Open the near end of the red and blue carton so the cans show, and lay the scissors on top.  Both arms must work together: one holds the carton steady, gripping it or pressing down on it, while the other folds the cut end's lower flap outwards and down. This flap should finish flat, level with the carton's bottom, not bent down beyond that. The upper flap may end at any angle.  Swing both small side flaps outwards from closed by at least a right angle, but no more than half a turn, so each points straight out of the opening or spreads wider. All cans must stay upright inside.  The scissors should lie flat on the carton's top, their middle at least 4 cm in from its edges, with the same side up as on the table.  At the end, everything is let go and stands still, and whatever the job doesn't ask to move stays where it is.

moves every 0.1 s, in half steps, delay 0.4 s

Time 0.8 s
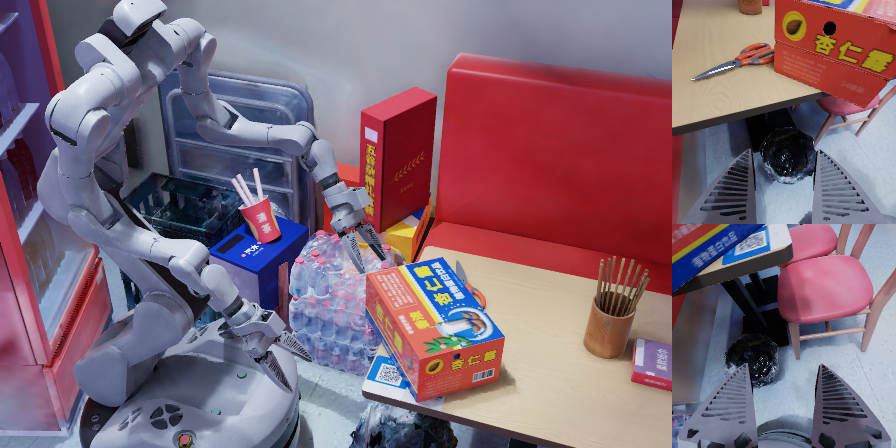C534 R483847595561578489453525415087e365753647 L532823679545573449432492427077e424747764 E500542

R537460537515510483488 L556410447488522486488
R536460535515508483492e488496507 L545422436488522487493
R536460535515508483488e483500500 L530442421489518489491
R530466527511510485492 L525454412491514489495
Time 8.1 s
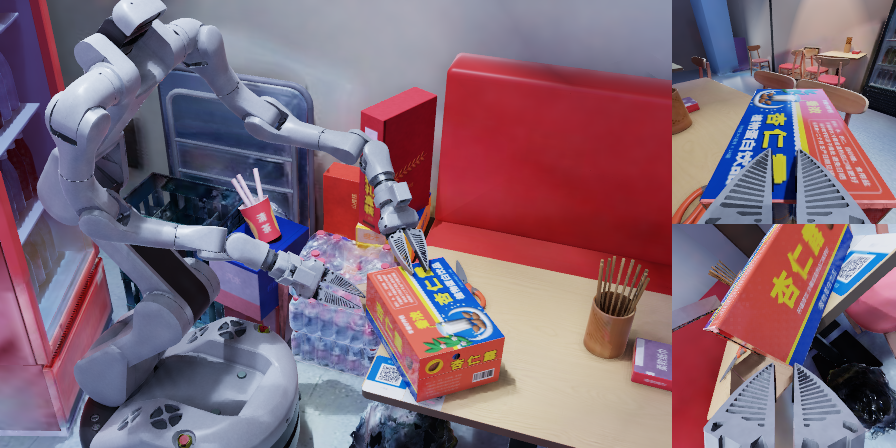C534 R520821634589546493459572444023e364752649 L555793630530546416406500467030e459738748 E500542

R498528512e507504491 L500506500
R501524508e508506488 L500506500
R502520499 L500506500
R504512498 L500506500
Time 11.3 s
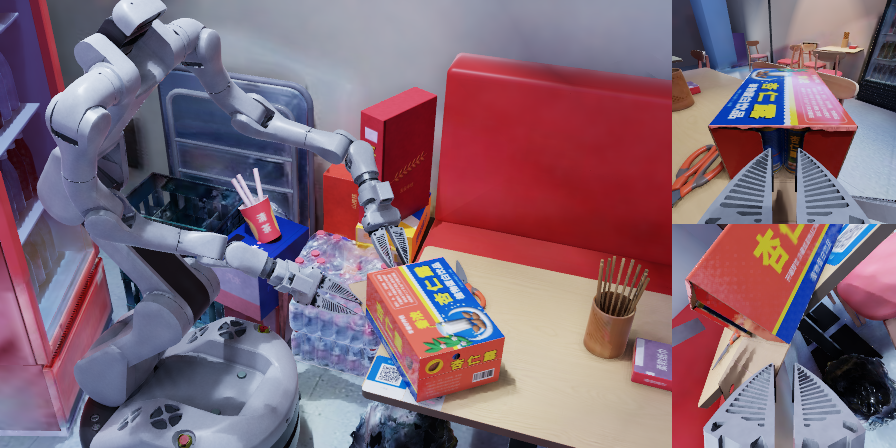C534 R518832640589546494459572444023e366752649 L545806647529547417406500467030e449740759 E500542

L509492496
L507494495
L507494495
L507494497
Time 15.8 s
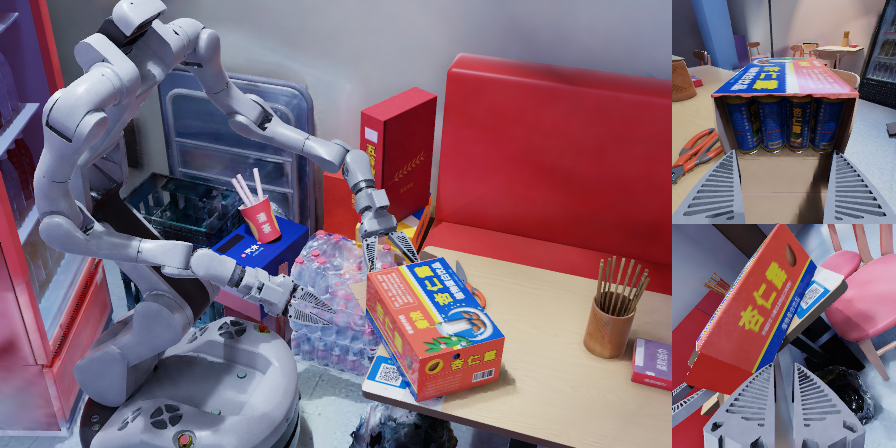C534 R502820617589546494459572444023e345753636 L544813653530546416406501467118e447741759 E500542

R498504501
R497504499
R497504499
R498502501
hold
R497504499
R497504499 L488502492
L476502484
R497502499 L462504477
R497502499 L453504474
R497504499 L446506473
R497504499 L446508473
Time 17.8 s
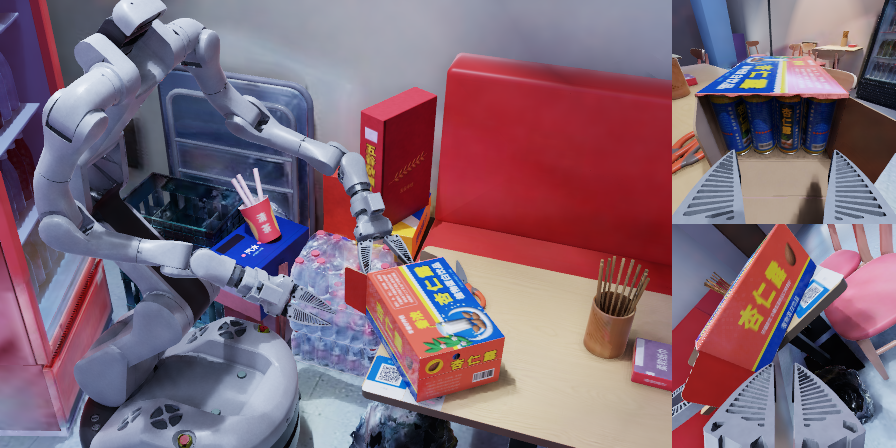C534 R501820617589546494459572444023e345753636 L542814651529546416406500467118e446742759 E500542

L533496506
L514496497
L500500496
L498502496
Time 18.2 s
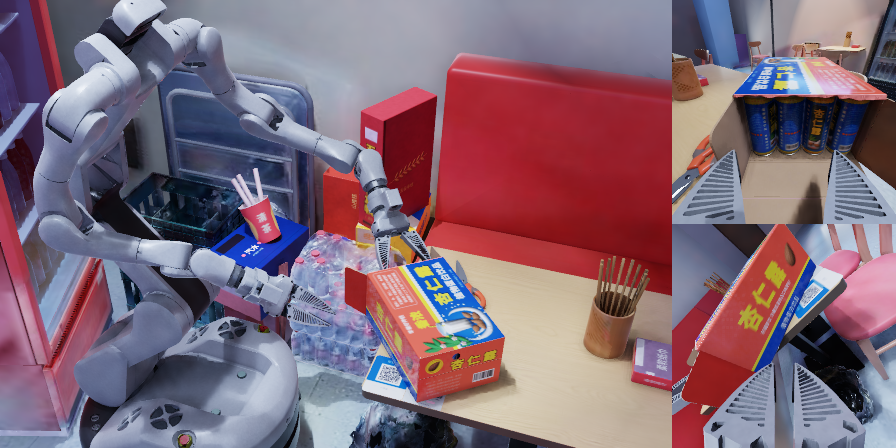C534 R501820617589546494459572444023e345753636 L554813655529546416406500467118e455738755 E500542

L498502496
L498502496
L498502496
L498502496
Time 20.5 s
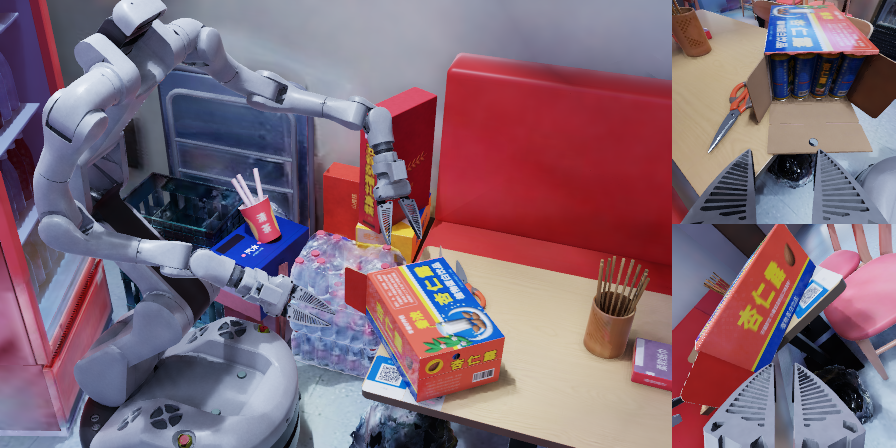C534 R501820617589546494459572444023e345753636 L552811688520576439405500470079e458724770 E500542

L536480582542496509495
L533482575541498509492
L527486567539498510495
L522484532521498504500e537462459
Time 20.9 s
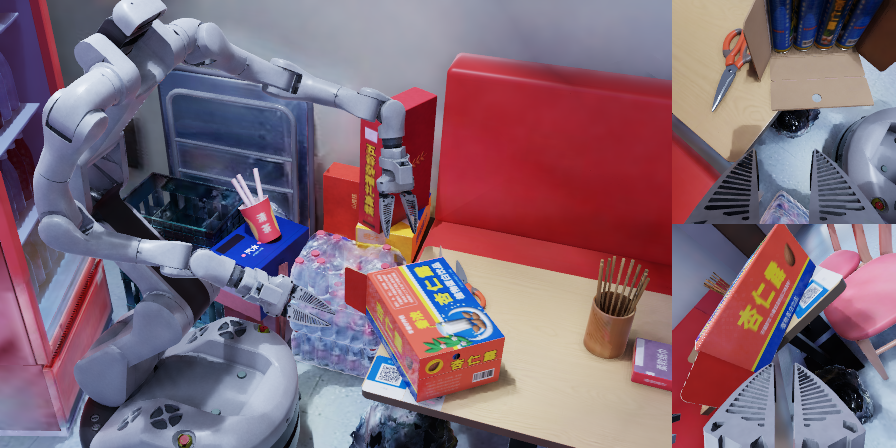C534 R501820617589546494459572444023e345753636 L551815702509594466404500473069e470713765 E500542

L517482499e517476489
L515488505
L507496506
L504498505
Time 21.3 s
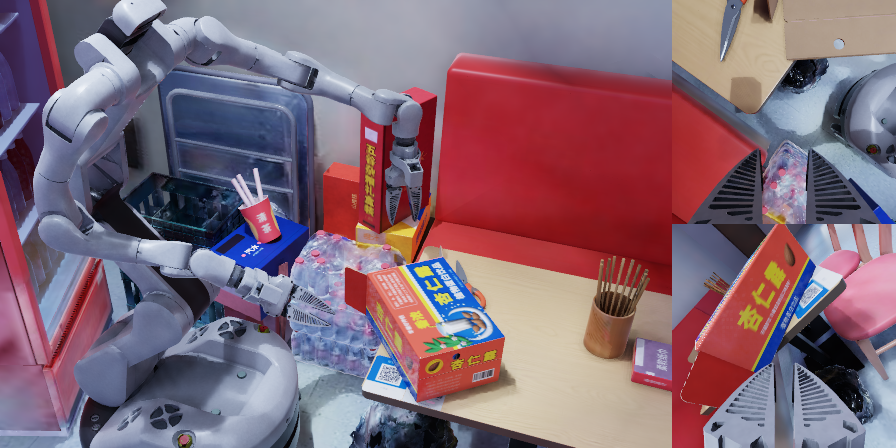C534 R501820617589546494459572444023e345753636 L553815717501600494404500473060e481704755 E500542

L503500503
L503500503
L502500504
L502500504
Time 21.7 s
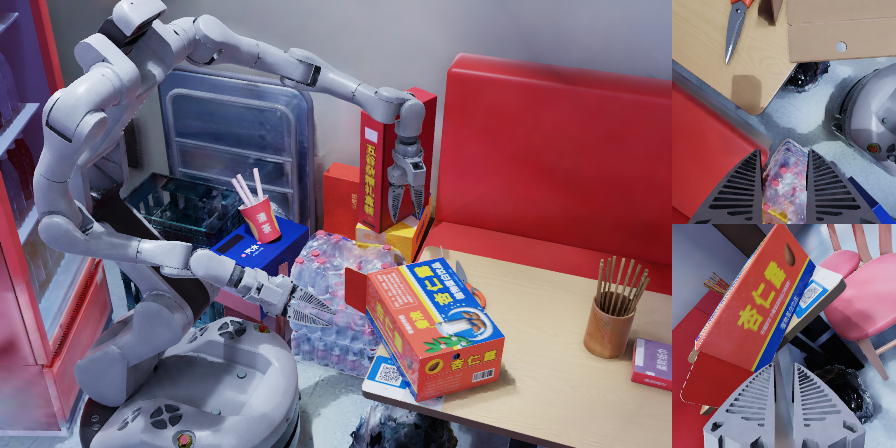C534 R501820617589546494459572444023e345753636 L555813717502600495404501473060e483701754 E500542

L503500503
L503500503
L502500504
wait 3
L502500504
B505501495
B509503490
B514504485
B518505483
B520506481
B521506481
B521507481
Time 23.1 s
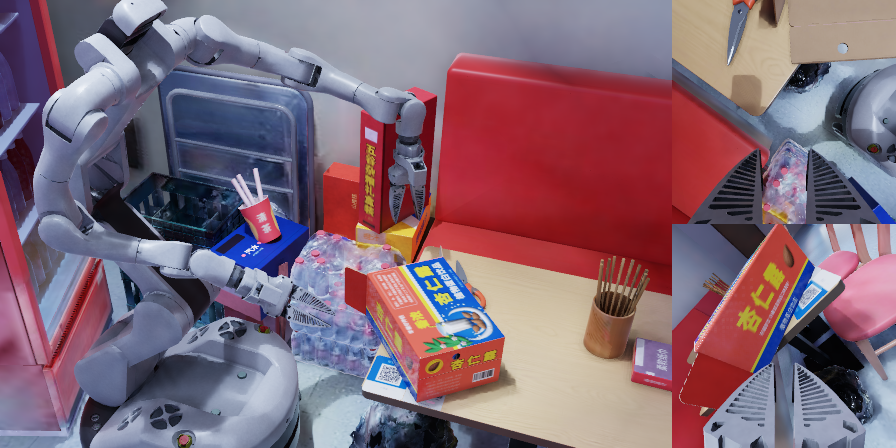C534 R501820616589546493458572444023e345753637 L556813716502600495404501473060e484701753 E500542

B521507481
B521507481
B521507481
B521507482
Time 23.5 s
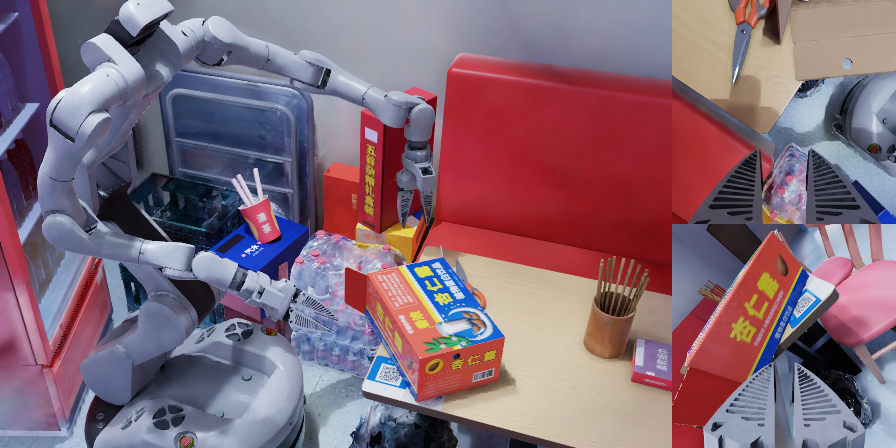C534 R503820611588546490456572446023e348753638 L562813709502600495403501477060e491701749 E500542

B521507481
B521507481
B520507481
B520507481
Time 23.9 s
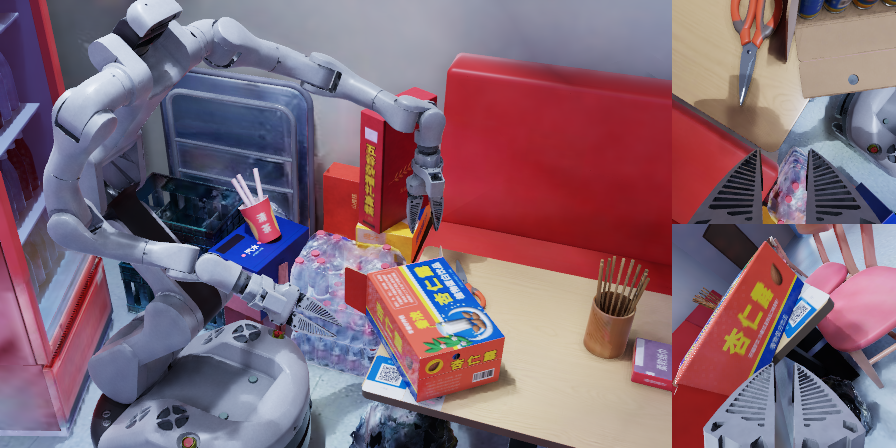C534 R505820606588546486454572447023e351753639 L568813702502600495402501480060e498701744 E500542

B520507481
B520507482
B521507481
B521507481
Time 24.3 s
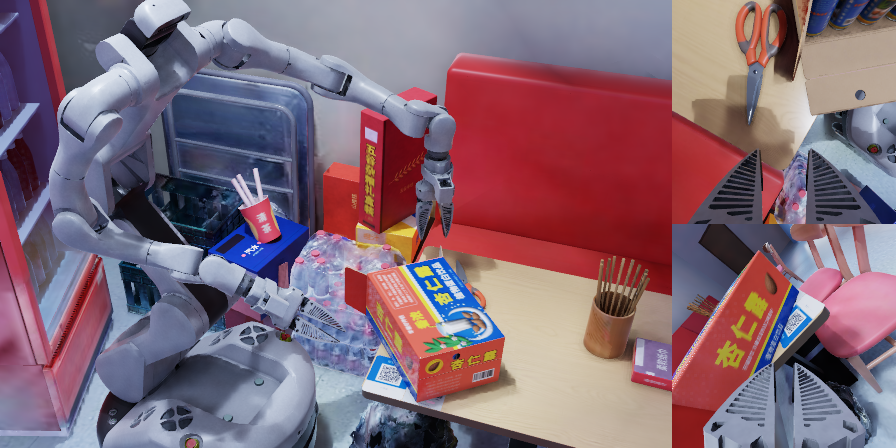C534 R507820601587546483452572449023e355753639 L573813694502600495401501484060e505701739 E500542

B521507481
B521507481
B521507481
B520508481
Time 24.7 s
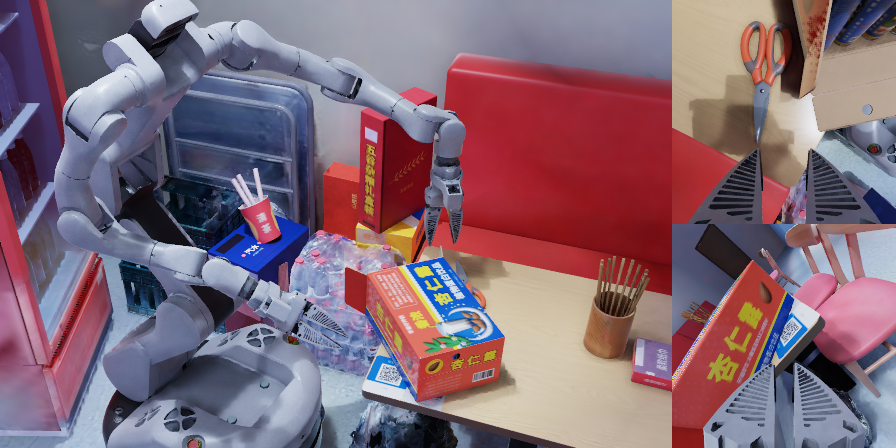C534 R509820596587546480451572451023e358753640 L578813687501600495401501488060e512701734 E500542

B520508481
B520508482
B520507482
B521507482
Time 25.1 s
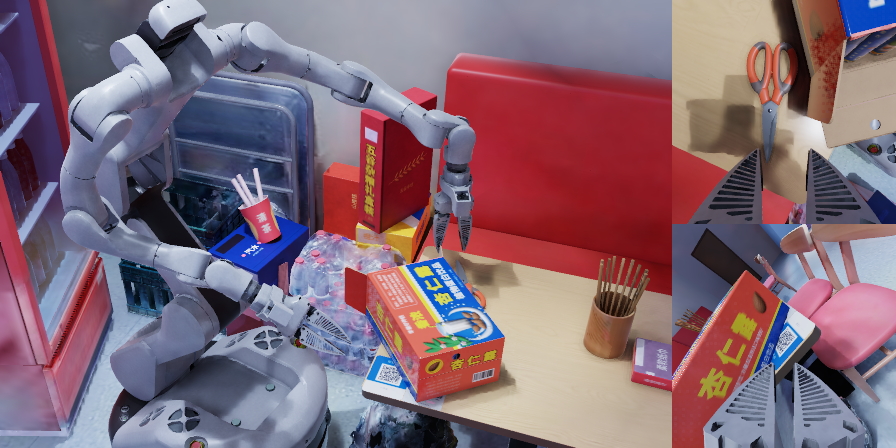C534 R510820590586546476449572453023e361753641 L583813679501600495400501492060e519701729 E500542

B521507481
B516506486
B511505492
B506504496
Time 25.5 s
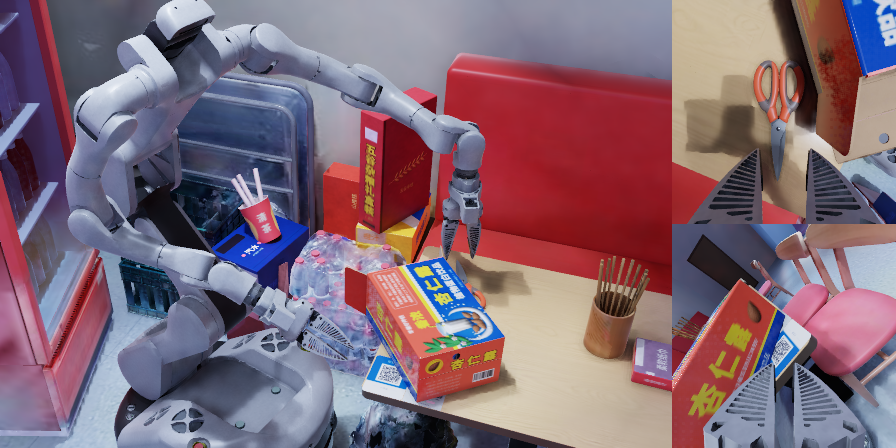C534 R512820585585546473447572455023e365753641 L588813671501600495400501496060e526701723 E500542

hold
hold
hold
hold
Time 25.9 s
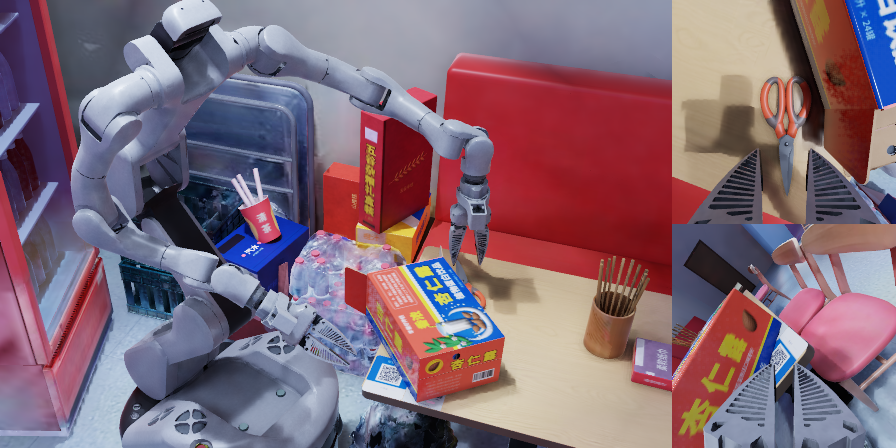C534 R513820581584546471446572456023e367753641 L592813665501600495400501498060e531701719 E500542

L498524501
L495546504500498500500
L490556503
L490554500e501506482
L493540498e504496482
L507518500
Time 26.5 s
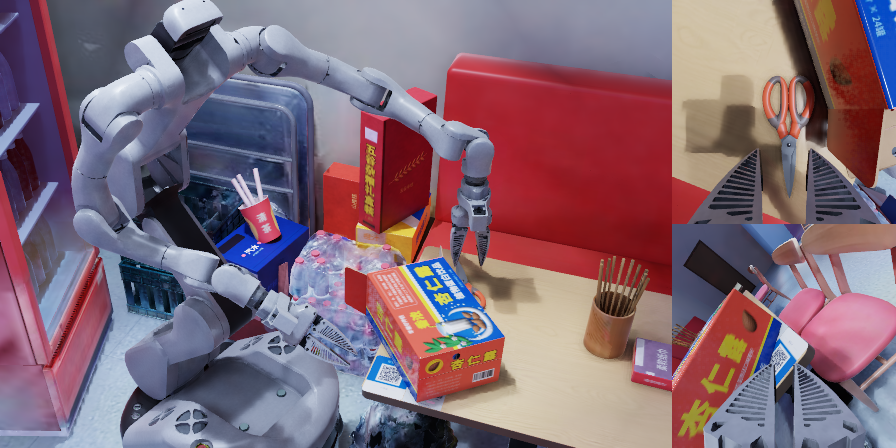C534 R513820581584546471446572456023e368753641 L592815665502600495400501498060e531702718 E500542

L507508500
L500504497
L498502497
L498502497
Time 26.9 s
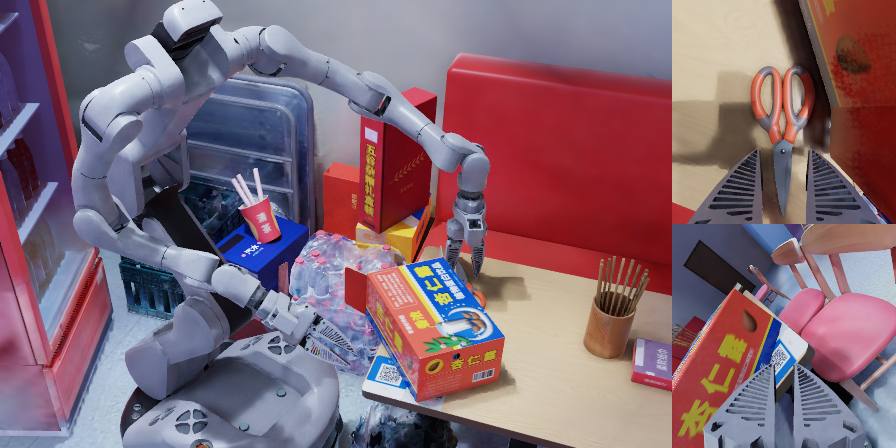C534 R513820581584546471446572457023e368753641 L591825666501600495400501497060e531704716 E500542

L498502497
L498502497
L498502497
L498502497
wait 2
L499514498
L498524497500498503500
L497522500500498503495
L499514498500500500495
L502506499500500500492
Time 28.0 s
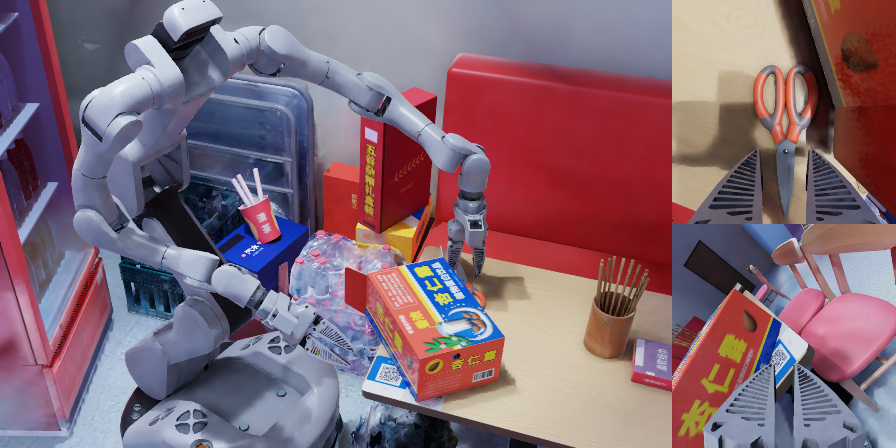C534 R513820581584546471446572457023e368753641 L591826666501600495400501497060e531704715 E500542

L500504500500500500492e505492496
L502500499500500500492
L506496501500500500492
L504498502500500500492
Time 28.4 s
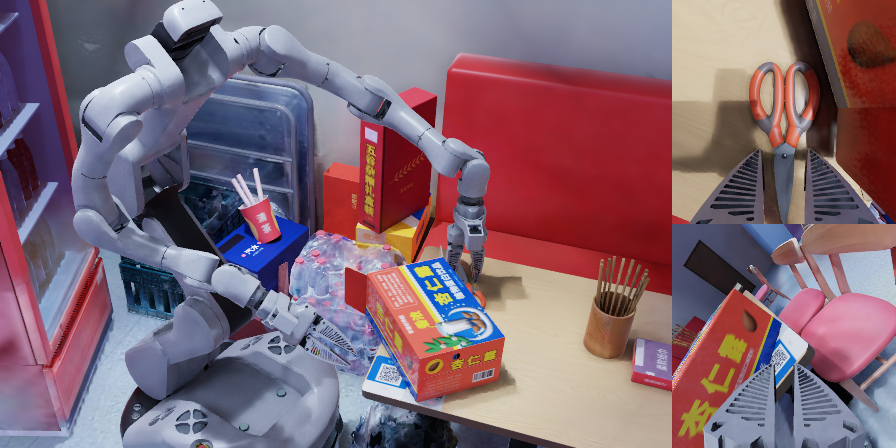C534 R513820581584546471446572457023e368753641 L591829665500600495400500497054e531705713 E500542

L501500502500500500492
L500500500500500500492
L501500502500500500492
L502500503500500500492
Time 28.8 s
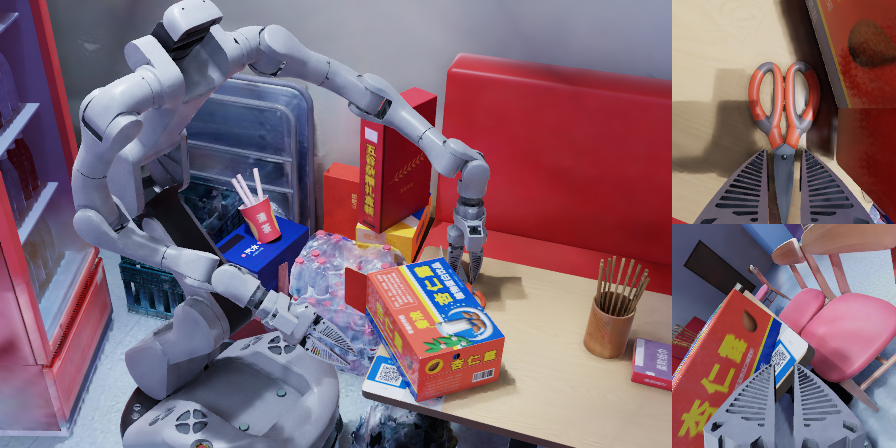C534 R513820581584546471446572456023e368753641 L591829665500600495400500497040e531704713 E500542

L502500503500500500492
L502500503500500500492
L501500502500500500495
L501500502500500500495
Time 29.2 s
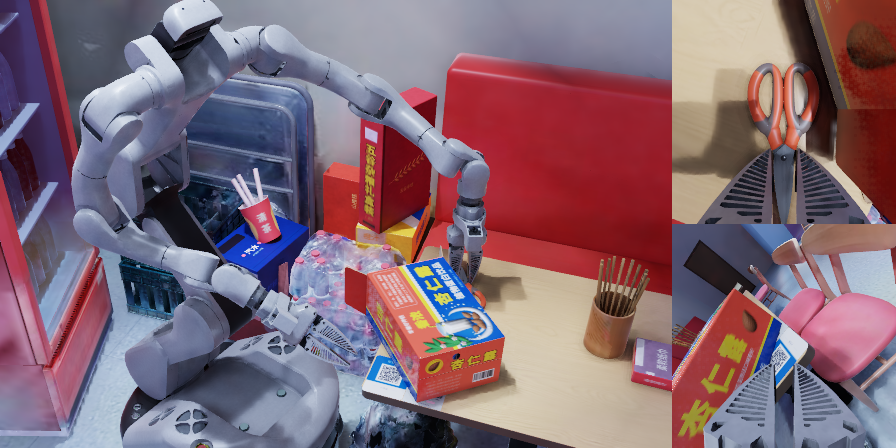C534 R513820581584546471446572456023e368753641 L590829665500600494400500497028e531704713 E500542

L501500502500500500506
hold
hold
hold
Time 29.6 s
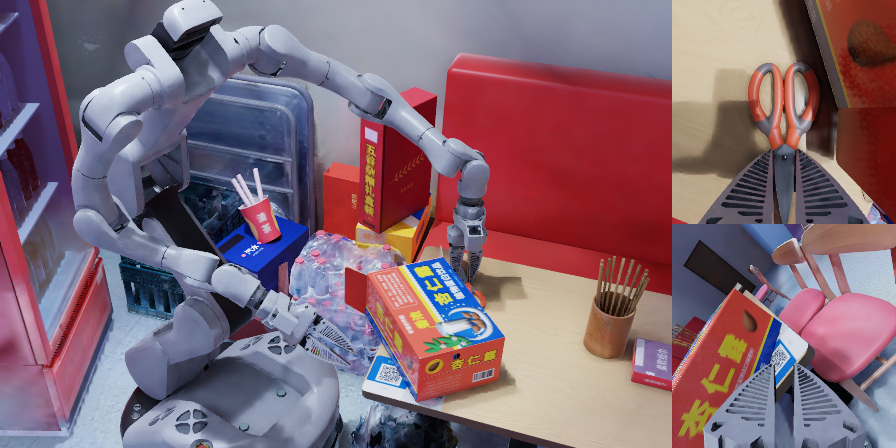C534 R513820581584546471446572456023e368753641 L591829665500600495400500497026e531704713 E500542

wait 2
L506484501
L511468501
L514442505
L513424507
L513404507
L512392506e514432525
L514386505e514424522
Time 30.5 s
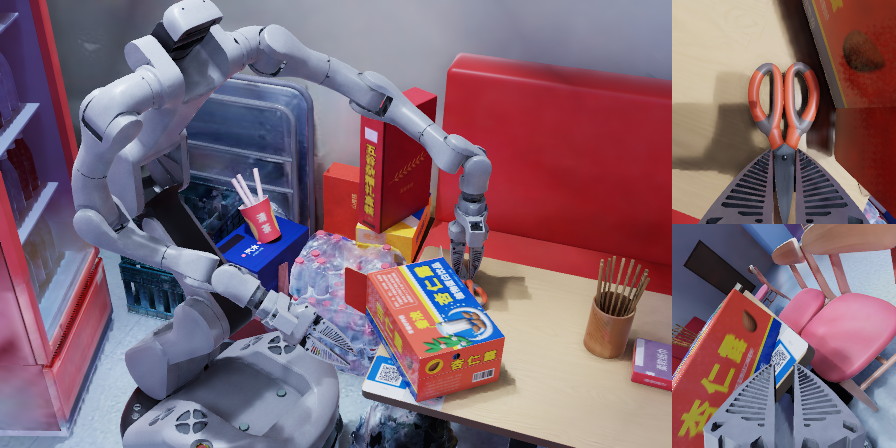C534 R513820581584546471446572457023e368753641 L591825665500600494400500498026e532702714 E500542

L524374502
L514384495
L507398492
L492424473499504498500e505438494
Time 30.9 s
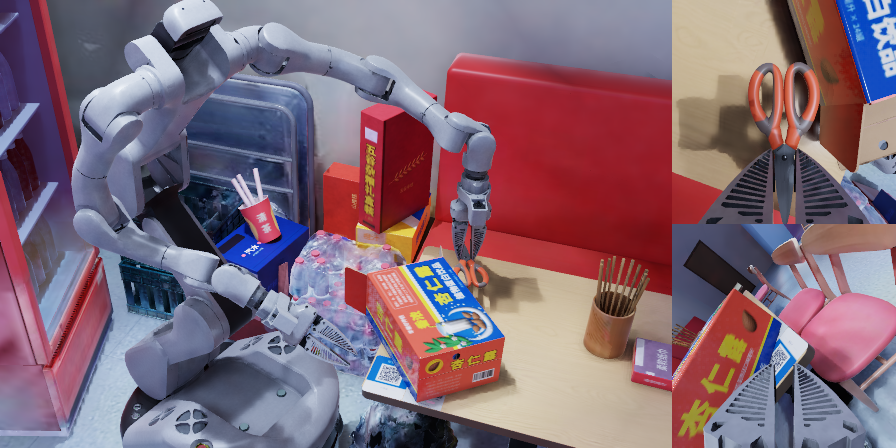C534 R513820581584546471446572457023e368753641 L591807666499600495400499498026e533692720 E500542

L483434452499506498500
L473456432499508496500
L454482417499512498500
L443500413500514500500
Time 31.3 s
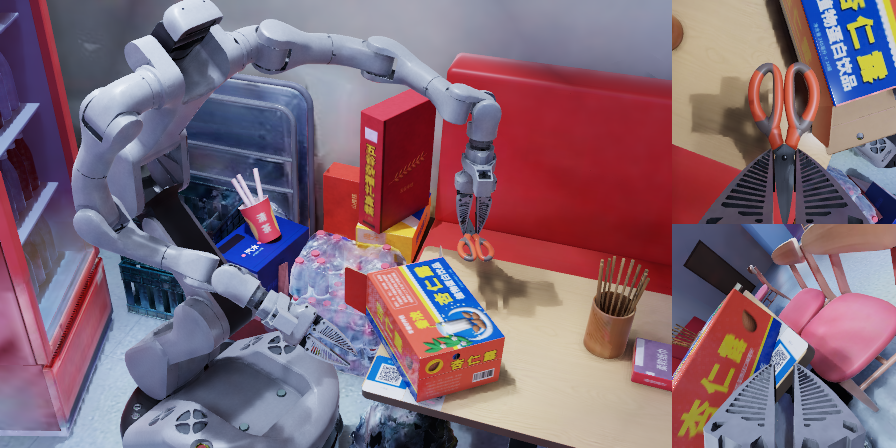C534 R513820581584546471446572457023e368753641 L591788665499600495400499499026e535681722 E500542

L443502413502514499500e507484447
L442502411502514499500e506480442
L450490405498514497500
L444496407499514498500
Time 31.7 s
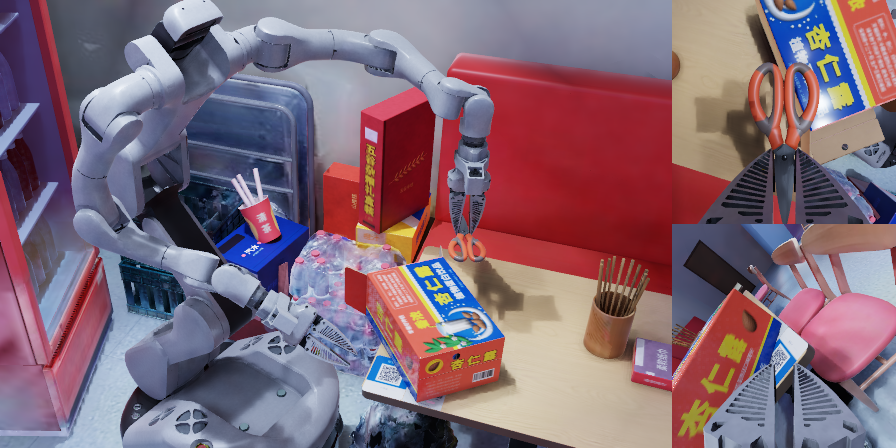C534 R513820581584546471446572457023e368753641 L584781652499600494400500505026e536676717 E500542

L439502411500514500500
L445508419500512500500e494488434
L452512428500510500500e491486436
L479518450499508496500
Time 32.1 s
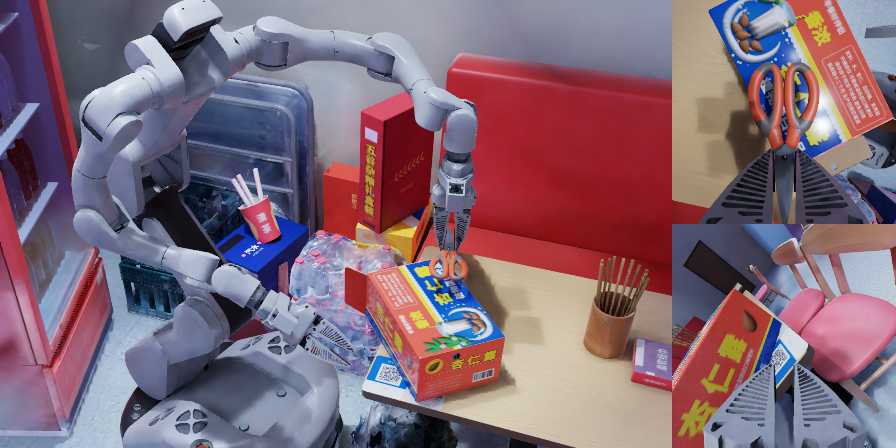C534 R513820581584546471446572457023e368753641 L572781635499600495401500515026e536674706 E500542

L489538473
L494544492
L496538498e497506487
L500528500e499496488
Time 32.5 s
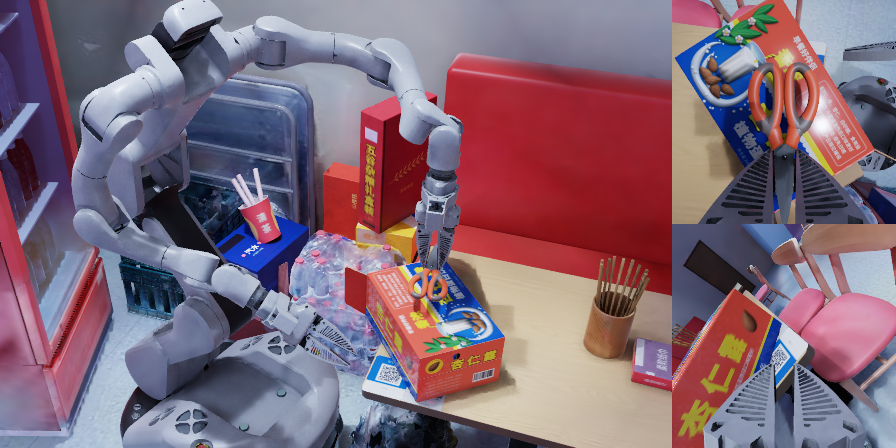C534 R513820581584546471446572457023e368753641 L561784620498600494403500523026e535674695 E500542

L509514495
L506510495
L502514499
L502510499
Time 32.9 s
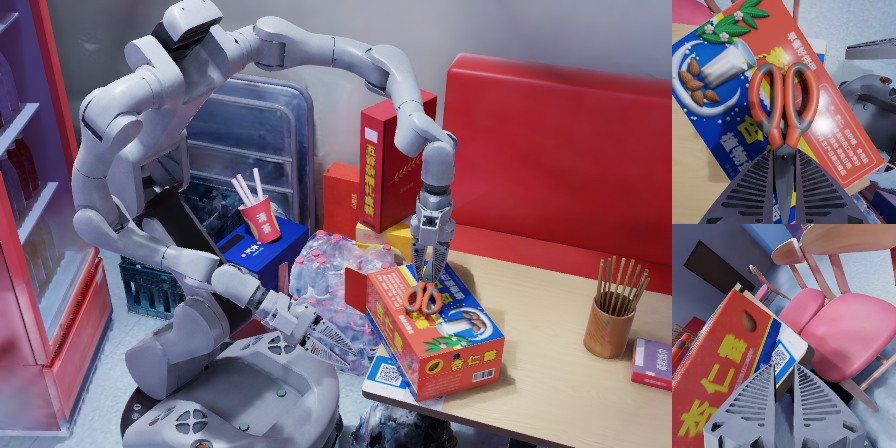C534 R513820581584546471446572457023e368753641 L559792618498600495403500524026e535676692 E500542

L502504499
hold
hold
L502500499500500500524
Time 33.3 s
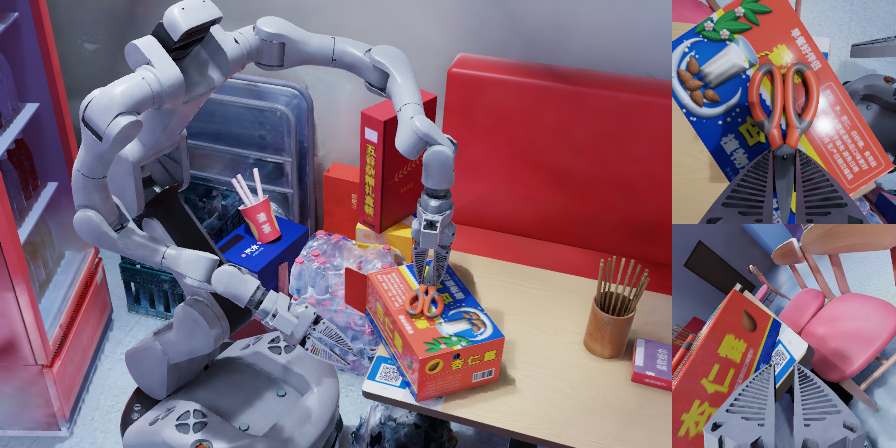C534 R513820581584546471446572457023e368753641 L560794618499600495403500524026e535677691 E500542

L502500499500500500524
L502502499500500500515
hold
hold
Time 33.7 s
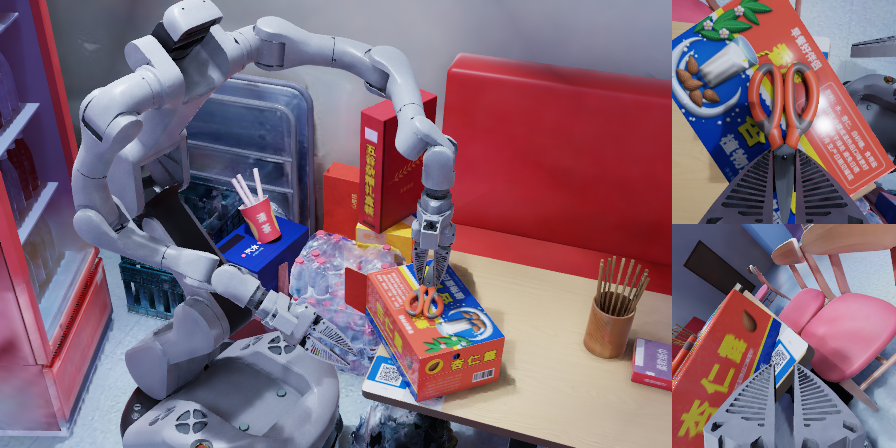C534 R513820581584546471446572457023e368753641 L560794618499600495403500524030e535677691 E500542

hold
hold
L500466500500500500506
L500430500500500500506
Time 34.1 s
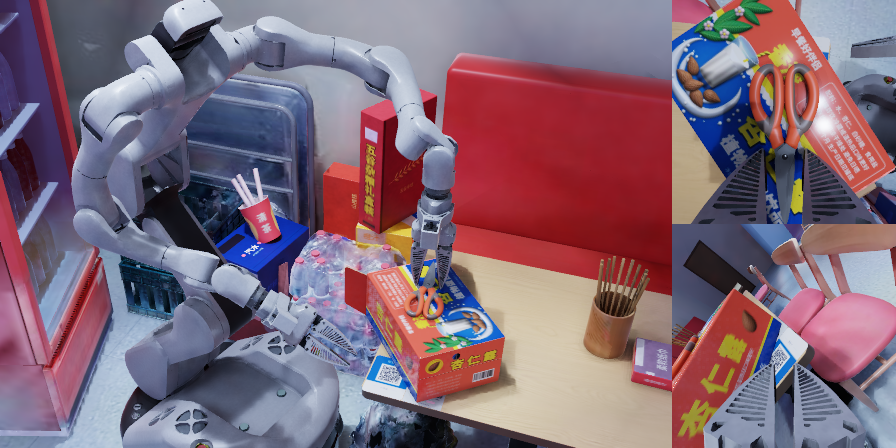C534 R513820581584546471446572457023e368753641 L560794618499600494403500524048e535676691 E500542

L503410500500500500509
L506408501500498500507
L504444499e497452500
L504478499e498474497
L509492498
L503496498
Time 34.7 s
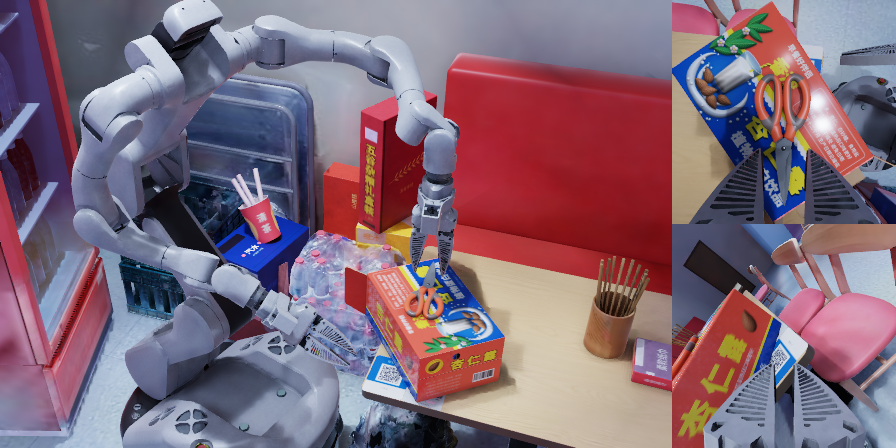C534 R513820581584546471446572457023e368753641 L559781618498600495403500525057e535670692 E500542

hold
hold
hold
hold
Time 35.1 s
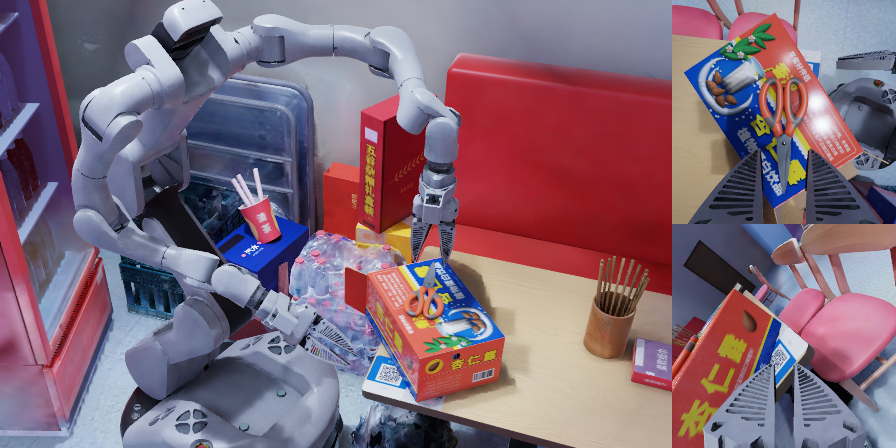C534 R513820581584546471446572457023e368753641 L560777618498600495403500524058e534665692 E500542

hold
hold
hold
hold
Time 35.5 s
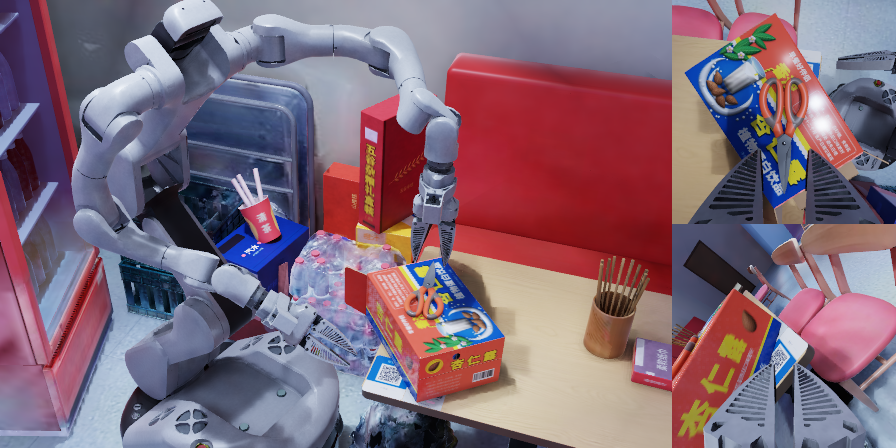C534 R513820581584546471446572457023e368753641 L560776618499600495403500524058e534665692 E500542

hold
hold
hold
hold
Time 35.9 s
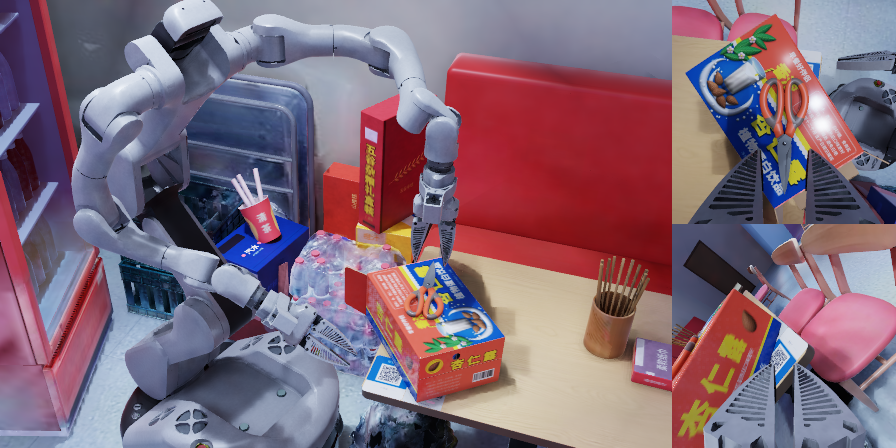C534 R513820581584546471446572457023e368753641 L560776618499600494403500524058e534665692 E500542

done
